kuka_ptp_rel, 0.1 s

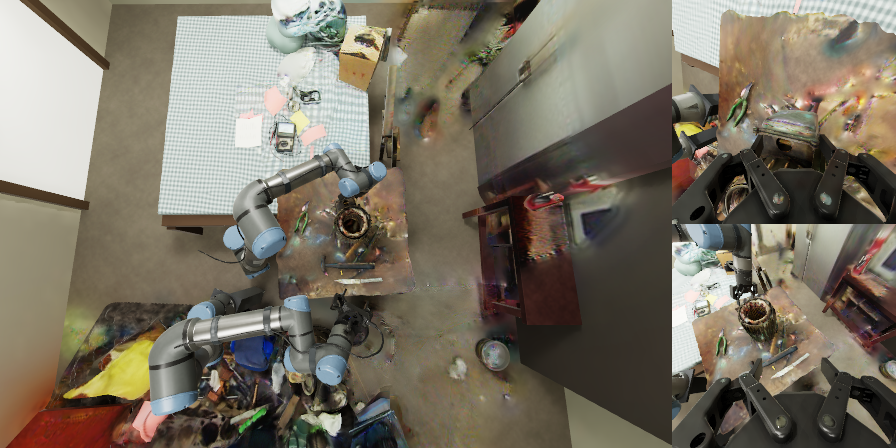R joints -60 -104 -75 -64 119 -45, 595 156 423, 9 61 -78, 99 -14 0, 87. L joints -37 -115 -81 -95 95 -79, 425 563 160, -28 -24 -93, 71 60 -37, 84. Camera 480 245 1391, -5 14 -99, 94 35 0

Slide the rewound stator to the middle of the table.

R: GRIP(87.6)
L: PTP_REL {A1 0.02, A2 0.07, A3 -0.10, A4 0.02, A5 0.02, A6 -0.04}
L: GRIP(83.0)
